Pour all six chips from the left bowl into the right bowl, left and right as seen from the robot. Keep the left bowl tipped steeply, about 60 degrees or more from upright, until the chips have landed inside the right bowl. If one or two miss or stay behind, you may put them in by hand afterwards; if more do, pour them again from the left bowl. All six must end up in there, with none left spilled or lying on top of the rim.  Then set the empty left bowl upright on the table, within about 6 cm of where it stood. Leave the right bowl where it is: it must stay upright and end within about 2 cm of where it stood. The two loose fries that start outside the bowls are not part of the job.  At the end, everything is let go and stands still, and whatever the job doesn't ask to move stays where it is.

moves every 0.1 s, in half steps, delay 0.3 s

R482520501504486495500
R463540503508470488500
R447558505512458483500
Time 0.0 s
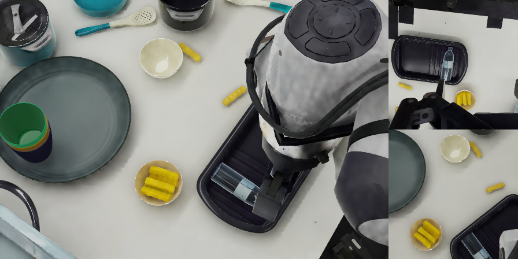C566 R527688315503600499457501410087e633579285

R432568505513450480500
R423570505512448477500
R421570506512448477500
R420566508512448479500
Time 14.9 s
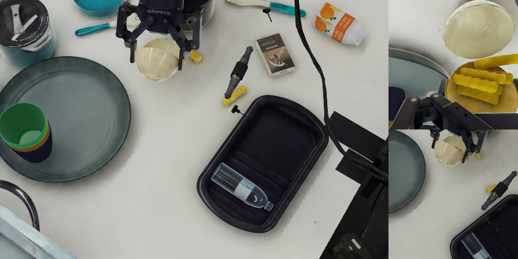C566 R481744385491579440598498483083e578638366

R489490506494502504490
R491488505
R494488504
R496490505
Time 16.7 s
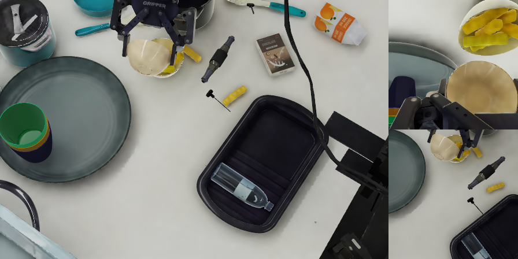C566 R476742386486574435598501480083e577645367

R553492414564488485490
R559498417566488485490
R560500424565488487490
R558500427566488490490
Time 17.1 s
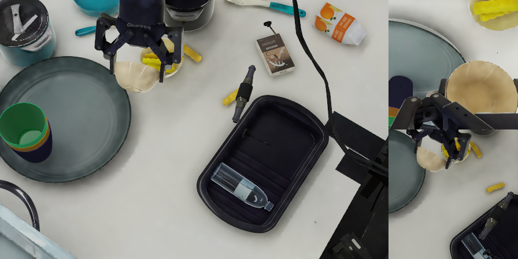C566 R473739375491588454599502484083e577627361

R555498435564488493490
R552496438563486495490
R549496443563486497490
R545496448561486501490
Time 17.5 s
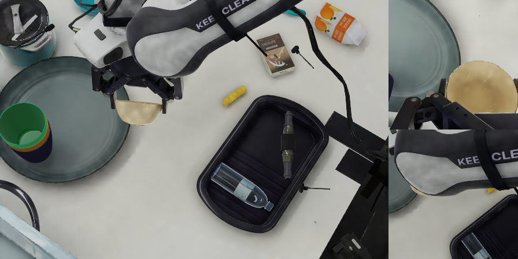C566 R475740361499598480600499491083e574612349

R541496452558486502490
R535496454557486505490
R532498462554486506490
R529500465553484508490
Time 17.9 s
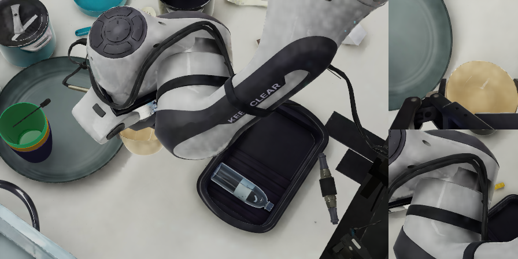C566 R478742351503599510600498498083e569604335

R526504470551486507490
R526508476551486507490
R527510484552488506490
R525514489552490506490
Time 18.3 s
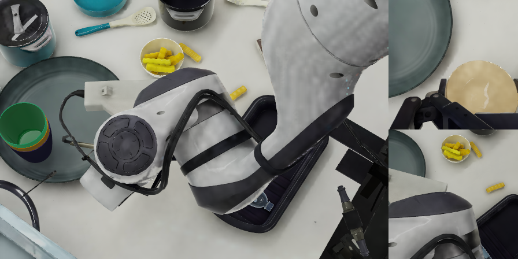C566 R479743343499593538600499506083e564601322

R522526494550492507490
R519538497550494507490
R516546503533496504490
R511548505519496502490
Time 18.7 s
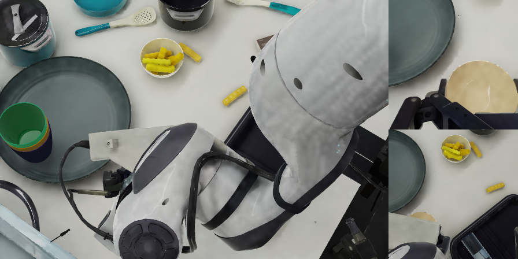C566 R480744339493579561599499512083e559602313

R506542511508498501490
R503532517
R505526518
R506524511
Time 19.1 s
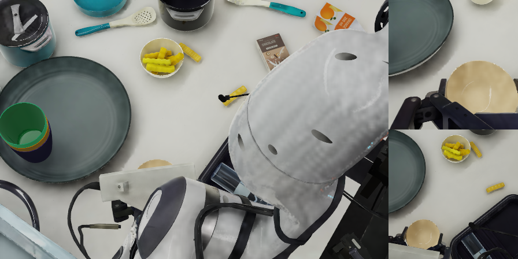C566 R482749337491568573599499513083e553606307

R508526508
R508526508
R508522508
R509516509
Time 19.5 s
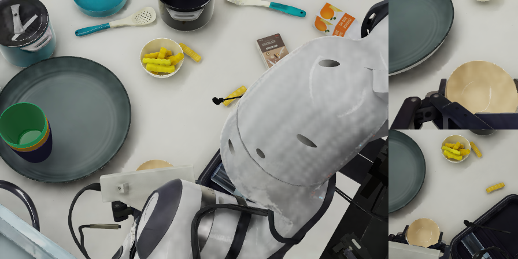C566 R482753338491567574599500513083e551610307

R508510506
R508508506
R508506506
R510506507
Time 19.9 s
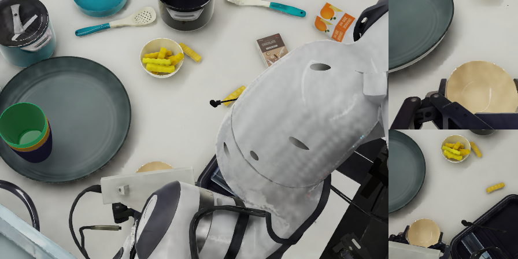C566 R481755338491567574599500513083e550611307

R510506507
R510504502
R509502500
R508502497
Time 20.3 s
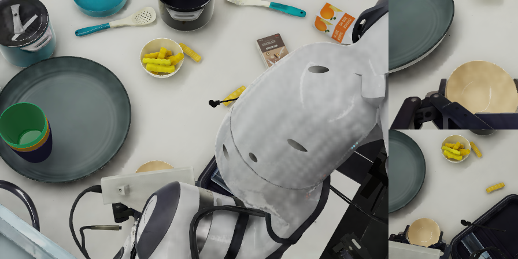C566 R481756339490566574599500513083e549612307

R508502497
R508502497
R508502497
R508502497
R505502498
R505502498
hold
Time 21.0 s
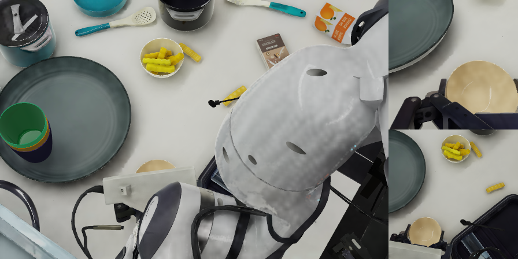C566 R482756339490566575599500514083e549612307

hold
hold
hold
hold
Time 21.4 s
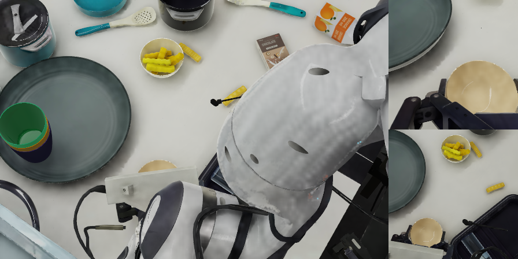C566 R483756339490566574599499514083e550611307

R498500499500500500514
R498500499500500500505
R498500499500500500505
hold
R494496504
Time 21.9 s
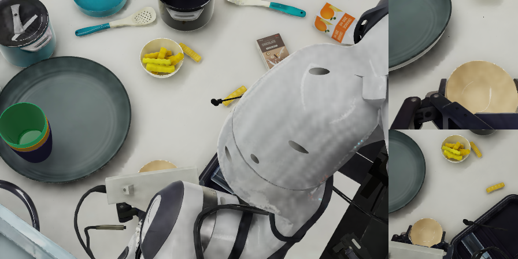C566 R483756339490566574599499514085e550611307

R494496504
R494496504
R494496504
R494496504
R494496504
R494496504
R501488478
R506482452
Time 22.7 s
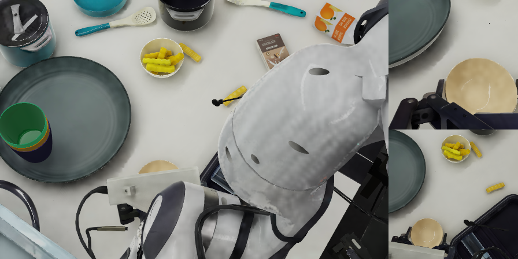C566 R483757339490567574599499514088e550611307

R510450439
R515418432
R517378446
R523350464
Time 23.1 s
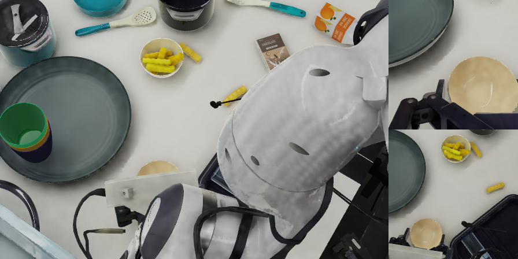C566 R482756336489567573599500515088e550610306

R528380482
R531418494502500495500
R534462498501500492500
R534490498501500492500
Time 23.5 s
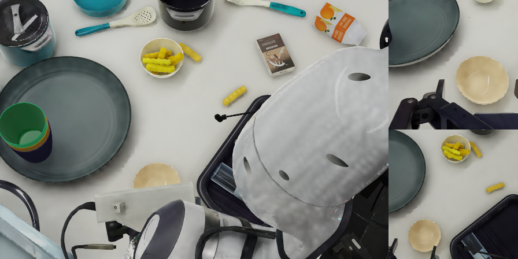C566 R480742329488567573599502514088e555604303

R528500497500500491500
R523500497501500492500
R517496497501500494500
R510492498
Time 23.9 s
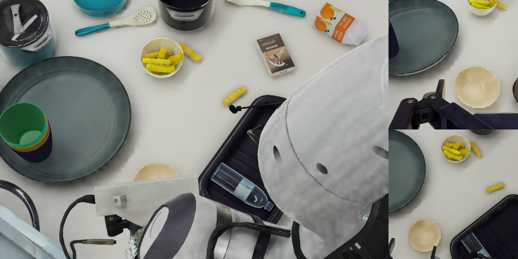C566 R482735328488566574599503514088e561598302

R505492498
R503494499
hold
hold
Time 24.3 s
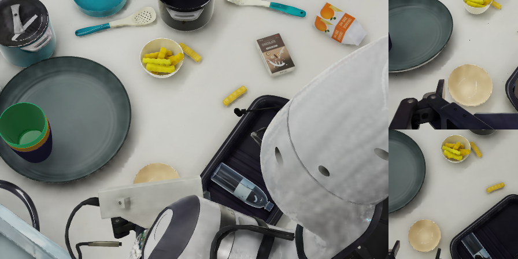C566 R484736328490567574599499514088e561598302

hold
hold
hold
hold
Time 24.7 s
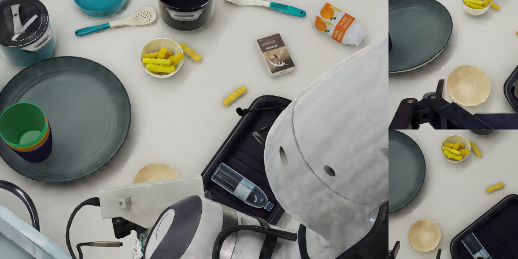C566 R484735328490567574599499514088e562597301

hold
hold
hold
hold
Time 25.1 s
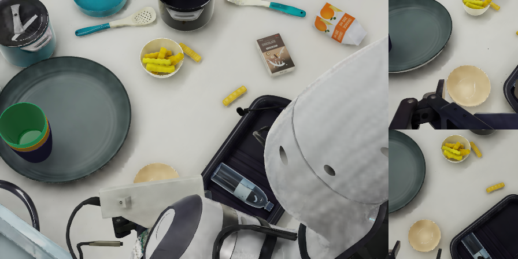C566 R484735328490567574599499514088e562597301

hold
hold
hold
hold
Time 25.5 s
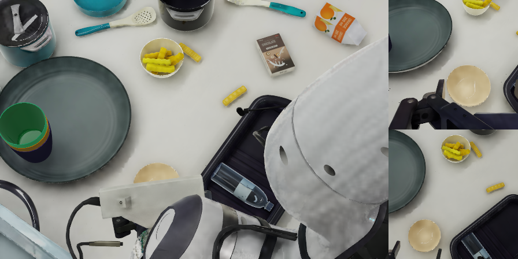C566 R484735328490567574599499514088e562597302

done
